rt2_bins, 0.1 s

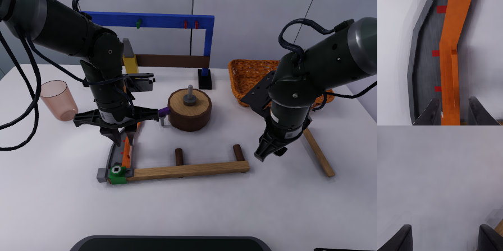R 262 -245 65, 20 -34 -92, 62 -68 38, 49. L 265 115 60, -3 0 -100, 12 -99 0, 21. Camera -19 -18 439, 65 -3 -76, 0 -100 3

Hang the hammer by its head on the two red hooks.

0 130 123 128 122 124 115 126 128 128 128 128 128 128 199
